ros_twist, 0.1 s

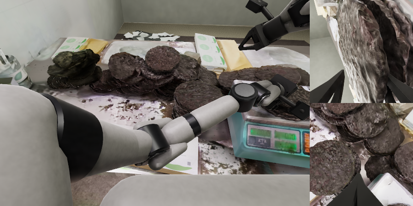R 575 -245 380, 52 37 -77, 58 -82 0, 0. L 461 -390 254, 36 -77 -52, -22 47 -85, 49. Base. Camera 62 60 628, 70 0 -72, 0 -100 0

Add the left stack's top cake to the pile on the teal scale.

right_twist: {linear: {x: 0.000, y: 0.000, z: 0.000}, angular: {x: 0.00, y: 0.00, z: 0.00}}
right_gripper: {position: 0.000}
left_twist: {linear: {x: -0.047, y: 0.099, z: -0.047}, angular: {x: 0.09, y: -0.01, z: -0.04}}
left_gripper: {position: 0.050}
cmd_vel: {linear: {x: 0.000, y: 0.000}, angular: {z: 0.00}}
